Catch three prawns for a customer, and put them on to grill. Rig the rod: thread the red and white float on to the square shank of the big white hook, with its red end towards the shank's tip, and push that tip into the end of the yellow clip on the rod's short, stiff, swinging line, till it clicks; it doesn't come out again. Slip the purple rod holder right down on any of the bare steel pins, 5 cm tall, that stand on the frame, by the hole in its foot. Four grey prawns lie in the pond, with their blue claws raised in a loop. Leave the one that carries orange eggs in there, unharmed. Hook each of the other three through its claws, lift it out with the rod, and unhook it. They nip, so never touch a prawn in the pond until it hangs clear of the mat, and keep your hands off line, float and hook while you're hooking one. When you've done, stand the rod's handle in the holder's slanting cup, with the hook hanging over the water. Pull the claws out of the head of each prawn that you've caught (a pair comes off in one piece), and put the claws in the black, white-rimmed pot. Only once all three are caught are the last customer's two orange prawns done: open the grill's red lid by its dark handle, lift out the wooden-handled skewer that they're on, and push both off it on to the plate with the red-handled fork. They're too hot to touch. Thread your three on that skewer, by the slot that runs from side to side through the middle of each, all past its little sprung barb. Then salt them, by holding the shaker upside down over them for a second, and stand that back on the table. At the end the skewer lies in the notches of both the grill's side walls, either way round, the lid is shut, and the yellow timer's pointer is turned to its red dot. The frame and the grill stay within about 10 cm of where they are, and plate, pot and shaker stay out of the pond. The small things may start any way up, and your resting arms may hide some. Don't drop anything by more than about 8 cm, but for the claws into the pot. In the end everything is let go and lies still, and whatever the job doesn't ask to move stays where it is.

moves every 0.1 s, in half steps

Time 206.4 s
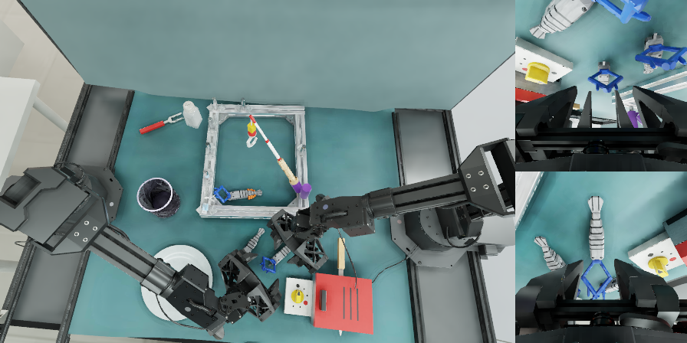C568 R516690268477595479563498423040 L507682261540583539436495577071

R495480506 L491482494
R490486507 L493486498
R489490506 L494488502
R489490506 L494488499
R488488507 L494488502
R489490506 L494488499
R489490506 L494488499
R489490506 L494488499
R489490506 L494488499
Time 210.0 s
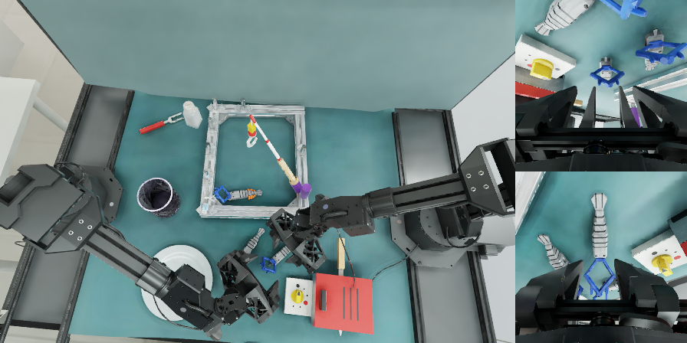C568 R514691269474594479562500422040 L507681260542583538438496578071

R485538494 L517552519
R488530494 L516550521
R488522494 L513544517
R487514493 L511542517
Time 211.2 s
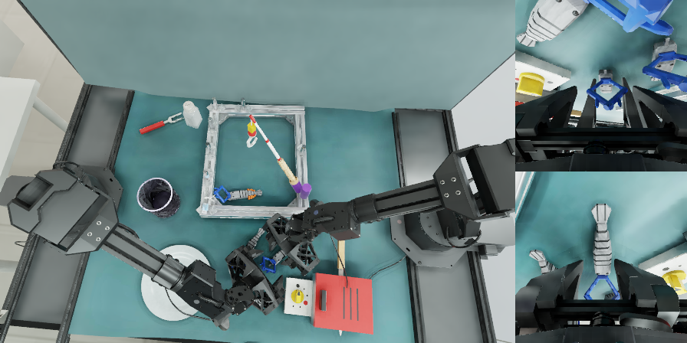C568 R513699268475595479562499421033 L511688263542583538438495579071

R489500496500498503467 L502518506
R492502493500498503481 L505518506
R494502495501498502489 L503518508
R494502495501498502489 L503518508
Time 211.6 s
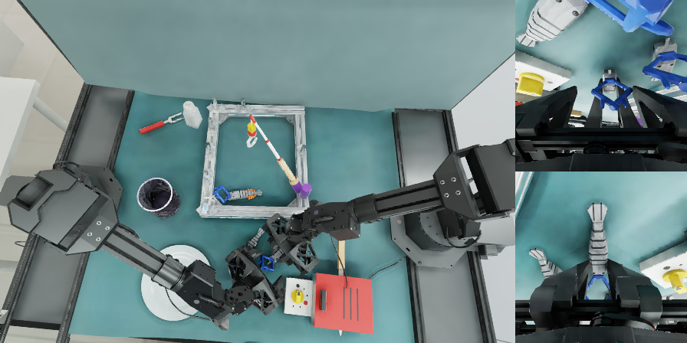C568 R512698268474594479562499421019 L511688263542583538438495579071

R495502496500498500489 L503518508
R494502495 L502518506
R493502498 L505516506
R490502497 L502518506
R492502496 L505516506
R490500497 L504516505
R493502498 L504516505
R492502496 L505518506
R493502498 L503520508
R495502496 L502520506
R495502496 L505518506
R496502498 L503518508
R495502496 L502518506
R496502498 L503518508
R496502498 L502518506
R498504497 L502518506
R496502498 L505516506
R496502498 L503518508
R498502497 L502518506
R496502498 L504516505
R496502498 L504518505
R498504497 L502518506
R499502498 L503518508
L502518506
R495500496 L503518508
R498504497 L504516505
L502518506
L503518508
R498500497 L507518510
R498500497 L504520509
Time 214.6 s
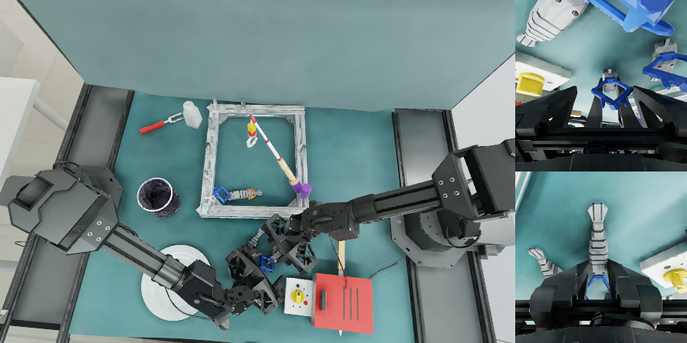C568 R512698267474594479562499421019 L511689264542583538438495579071

R498502497 L506520508
R498502497 L505518506
L505518506
L505516506
L505516506
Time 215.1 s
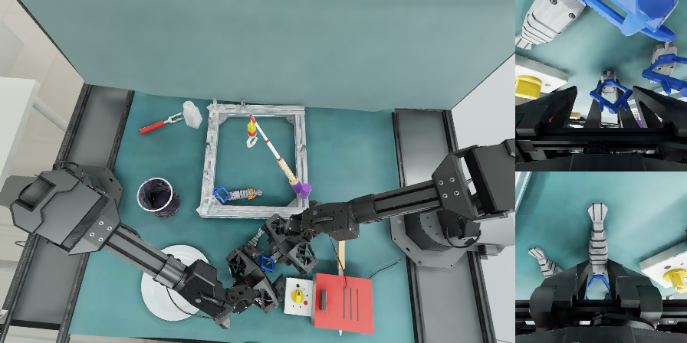C568 R512698267474594479562499421019 L511690264541583538438495578071

L505512504
L504508502
L505508504
L506506501
L505508504
L507506502
L504510502
L507506502
L507506502
L506506501
L505510504
L504510502500500500465
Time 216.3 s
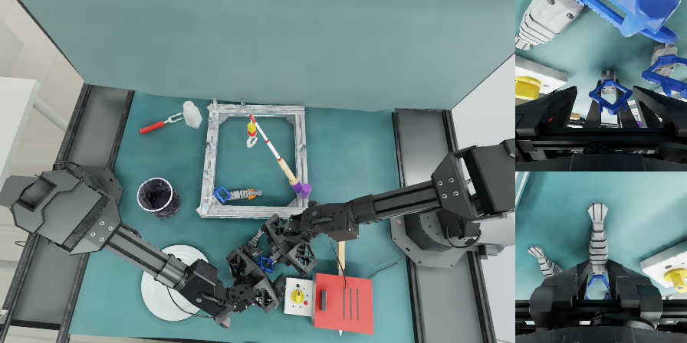C568 R511698267474594479562500422019 L511690264541583538438495578065

L504508502500500500465
L504510505501498502478
L504508502500500500490
L504508502500500500491
L503508500500500500491
L506506501
L506508501
L504508502
L504508502
L506506501
L504508502
L504506502
L503506500
L504508502
L504508502
L504508502
L504508502
L504508502
L506506501
L504508502
L504508502
L498498497
L494486492
L490482487
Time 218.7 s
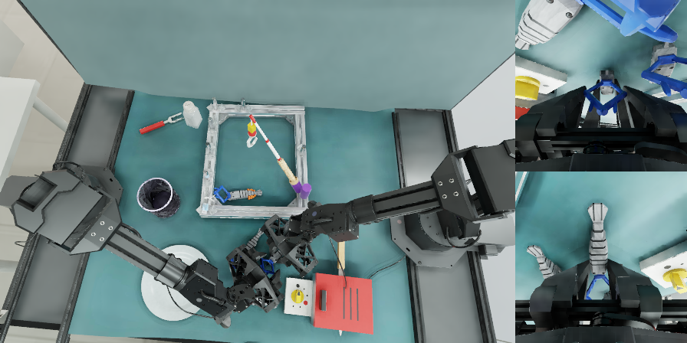C568 R511698267474594479562500422019 L511690265541583539438494578046

L489476483
L486472485
L483466485
R506502501 L482462483
